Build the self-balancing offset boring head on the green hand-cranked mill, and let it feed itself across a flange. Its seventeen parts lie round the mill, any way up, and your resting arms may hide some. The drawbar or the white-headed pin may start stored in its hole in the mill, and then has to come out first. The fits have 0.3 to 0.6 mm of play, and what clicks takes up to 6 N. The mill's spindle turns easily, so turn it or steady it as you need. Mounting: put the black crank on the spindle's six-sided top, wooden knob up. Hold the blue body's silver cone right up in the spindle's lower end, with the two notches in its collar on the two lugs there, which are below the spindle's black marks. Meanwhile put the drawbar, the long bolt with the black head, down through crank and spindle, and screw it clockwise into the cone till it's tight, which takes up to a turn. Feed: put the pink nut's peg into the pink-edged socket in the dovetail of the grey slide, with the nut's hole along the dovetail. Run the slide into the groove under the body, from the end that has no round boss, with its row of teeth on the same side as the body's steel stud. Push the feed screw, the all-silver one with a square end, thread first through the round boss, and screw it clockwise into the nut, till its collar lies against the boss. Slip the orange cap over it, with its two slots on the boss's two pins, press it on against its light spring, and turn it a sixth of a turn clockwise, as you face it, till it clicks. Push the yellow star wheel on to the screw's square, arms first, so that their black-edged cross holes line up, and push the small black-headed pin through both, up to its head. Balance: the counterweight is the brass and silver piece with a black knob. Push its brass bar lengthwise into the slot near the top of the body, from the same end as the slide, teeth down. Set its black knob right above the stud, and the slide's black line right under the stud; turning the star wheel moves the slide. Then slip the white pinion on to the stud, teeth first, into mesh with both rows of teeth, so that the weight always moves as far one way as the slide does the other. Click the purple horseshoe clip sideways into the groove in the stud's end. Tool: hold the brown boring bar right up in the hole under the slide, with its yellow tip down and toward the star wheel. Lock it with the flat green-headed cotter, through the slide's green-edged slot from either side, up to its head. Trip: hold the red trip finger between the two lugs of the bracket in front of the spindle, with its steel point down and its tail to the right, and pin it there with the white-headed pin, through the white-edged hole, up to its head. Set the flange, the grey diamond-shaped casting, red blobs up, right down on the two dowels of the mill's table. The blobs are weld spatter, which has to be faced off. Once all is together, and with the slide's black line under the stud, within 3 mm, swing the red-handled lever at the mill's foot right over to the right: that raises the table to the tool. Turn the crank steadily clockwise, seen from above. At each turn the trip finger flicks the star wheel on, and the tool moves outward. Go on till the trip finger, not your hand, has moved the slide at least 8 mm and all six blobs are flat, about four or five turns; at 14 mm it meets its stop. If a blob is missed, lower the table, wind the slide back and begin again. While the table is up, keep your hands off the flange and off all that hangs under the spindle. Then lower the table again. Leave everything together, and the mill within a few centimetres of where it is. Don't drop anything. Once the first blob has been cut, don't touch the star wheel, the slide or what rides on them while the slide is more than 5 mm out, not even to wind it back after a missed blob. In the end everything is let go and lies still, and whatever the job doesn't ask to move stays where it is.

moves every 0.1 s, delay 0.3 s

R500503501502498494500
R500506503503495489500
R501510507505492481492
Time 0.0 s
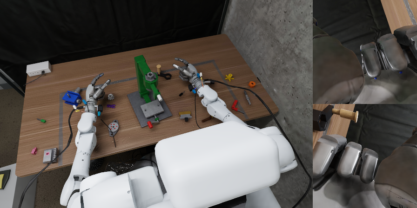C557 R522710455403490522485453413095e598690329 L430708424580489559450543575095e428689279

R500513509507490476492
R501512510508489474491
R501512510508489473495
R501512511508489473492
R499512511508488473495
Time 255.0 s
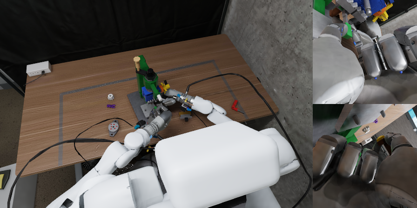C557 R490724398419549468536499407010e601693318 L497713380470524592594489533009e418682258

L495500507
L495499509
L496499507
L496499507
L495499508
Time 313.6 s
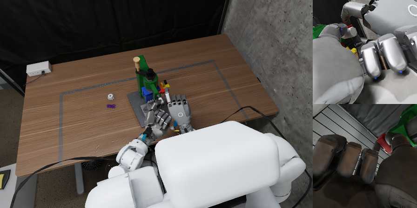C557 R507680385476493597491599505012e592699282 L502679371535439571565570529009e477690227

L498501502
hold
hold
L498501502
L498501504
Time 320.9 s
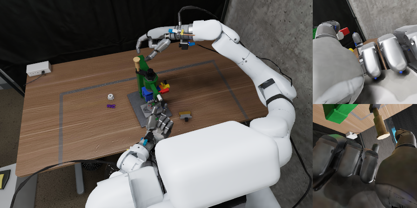C557 R482645405448576462560500420040e608651360 L504679365538438569563572529030e475688222

R489516496 L512524500514513526508
R491515494 L513524501514514526505
R495509495 L515523501513514526508
R498505496 L515522502513514526506
L515521503514514525507
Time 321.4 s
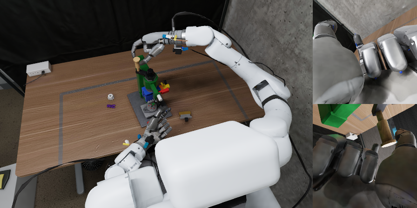C557 R476652405448576462559500420040e605653360 L510690364573449546537585536040e460690228

L514522505514514525505
L514522505514514526508
L514521506514514526506
L514521507514514525507
L514522508514514525505
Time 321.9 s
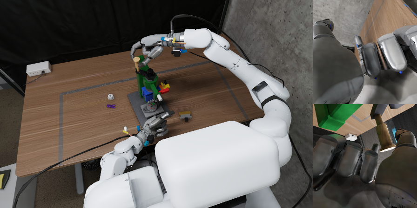C557 R476653404448576461560500420040e605654360 L517702366597482517507585552051e441691241

L514522509513514526507
L514521510513514526506
L513521511514514526507
L513522512514514526500
L513523512513514526500
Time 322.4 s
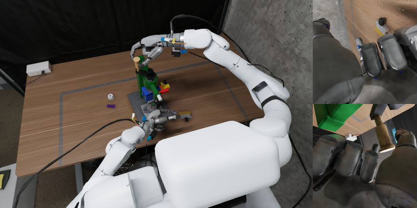C557 R476654404448576461560500420040e605654360 L523713370597526495485568571062e428689260

L513523513513514526500
L512523514513514527500
L512523515514514527500
L512522516514514526500
L511524515513514526500
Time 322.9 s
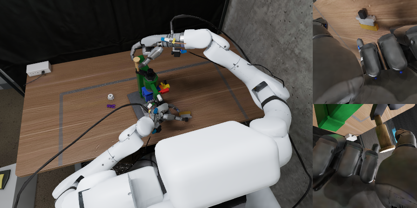C557 R476654404448576461560500420040e605654360 L528724376572568487478540589066e424685281

L508520513510511521500
L500500500500500500500
L500500500500500500500
L486503508504498505500
L495506507502500505500
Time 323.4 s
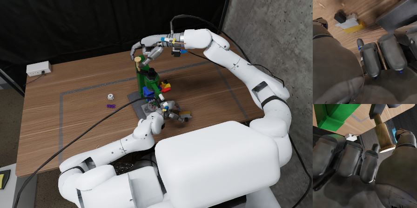C557 R476654404448576461560500420040e605654360 L532731379552585488484524596066e425681296

hold
L498501502
L498500503
L498500503
L498500502
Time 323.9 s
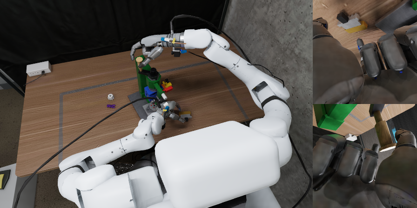C557 R476654404448576461560500420040e605654360 L529732381549587491481521596066e425681296

L499500502
R503500500 L501502492
R506499500 L504505483
R507499500 L508508472500501500500
R507500499 L510510469
R504500499 L512511482501505510500
L515511496501509519500
L516504513503511522500
L511503521504510521500
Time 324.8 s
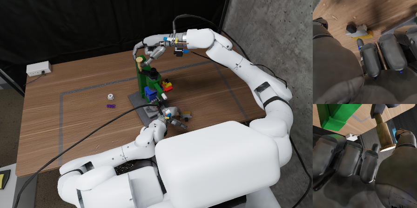C557 R479653404448576462560500420040e607654359 L531736371544589491481519596066e427681297

L501503525503507514500e518483534
L495503526502503507500e507492514
L490505524
L491502524
L491501524
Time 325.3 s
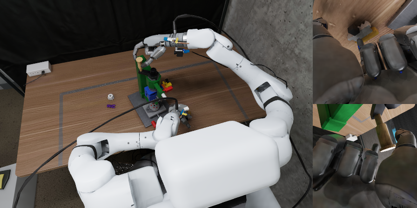C557 R479653404448576461560500420040e607654359 L536739378517598489491512599066e436675315

L490501524
L493500516
L496498509
L498498504
L499499503
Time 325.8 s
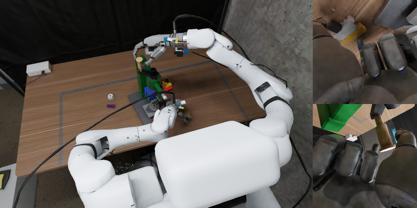C557 R479653404448576461560500420041e607654359 L533740387517598489490512599066e436674317

L498499503
L499499502
L499499502
L499499502
R500500500500500500492 L499499502
R500500500500500500492 L499499502
R500500500500500500484 L499499502
R500500500500500500484
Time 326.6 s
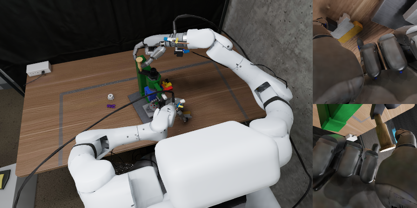C557 R479653404448576461560500420039e607654359 L532740388517598490490512599066e436673317

R500500500500500500484
R500500501500500500489
R500500501500500500489
R500500500500500500494
R500500500500500500494
